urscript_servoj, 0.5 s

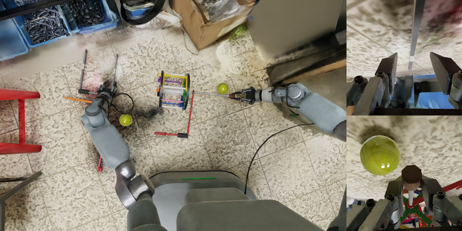R joints -7 47 -84 51 -129 -29 42, 443 -213 92, 6 72 -69, -100 9 1, 22. L joints 53 -81 -66 -56 -151 -11 -42, 523 440 43, 70 -9 -71, 13 99 0, 41. Camera 293 200 1105, 5 -9 -100, -1 -100 9
servoj([-0.1188, 0.8186, -1.4672, 0.8852, -2.2456, -0.5006, 0.7280]) # right
rq_move(200) # right
servoj([0.9244, -1.4105, -1.1511, -0.9734, -2.6415, -0.1998, -0.7258]) # left
rq_move(152) # left

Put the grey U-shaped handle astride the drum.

rq_move(255) # right
servoj([0.8428, -1.3797, -1.1354, -0.8041, -2.6325, -0.1280, -0.6748]) # left
rq_move(208) # left
